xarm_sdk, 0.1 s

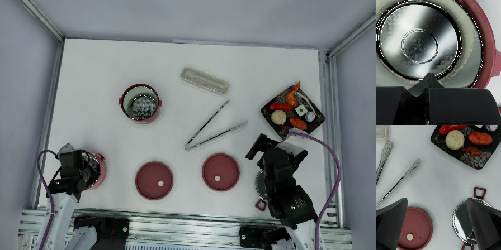R 304 -253 212, 75 -19 -64, -30 -95 -6, 90. L 190 359 34, 24 22 -94, 69 -72 1, 0. Camera 197 -1 1009, 21 1 -98, 6 -100 0
right.set_servo_cartesian([304.2, -253.3, 212.1, -174.8, -50.1, -21.2])
right.set_gripper_position(843)
left.set_servo_cartesian([189.7, 358.9, 34.2, 179.6, -19.3, 43.9])
left.set_gripper_position(0)

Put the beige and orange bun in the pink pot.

right.set_servo_cartesian([304.2, -253.3, 212.1, -174.8, -50.2, -21.2])
left.set_servo_cartesian([175.0, 323.5, 34.9, 179.8, -19.1, 46.9])
